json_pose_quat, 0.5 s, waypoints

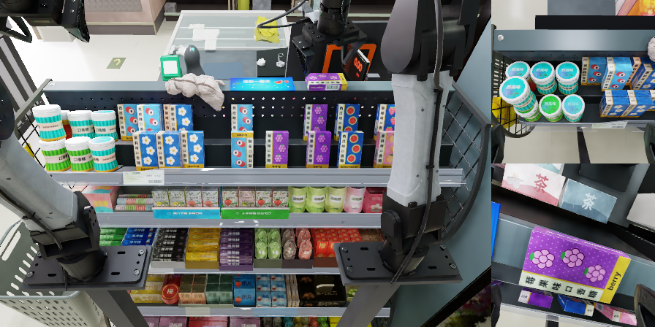R 394 -195 204, 14 -7 -99, 32 -94 11, 97. L 275 323 325, 50 0 -87, -1 -100 -1, 98. Camera -279 4 551, 71 -2 -70, -2 -100 0
{"right": {"position": [0.394, -0.195, 0.204], "rotation": [0.046, 0.983, 0.163, 0.064], "gripper": 0.097}, "left": {"position": [0.275, 0.323, 0.325], "rotation": [0.002, -0.966, 0.006, -0.259], "gripper": 0.098}}

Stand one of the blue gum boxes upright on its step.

{"right": {"position": [0.399, -0.182, 0.213], "rotation": [0.172, 0.735, 0.655, 0.010]}}
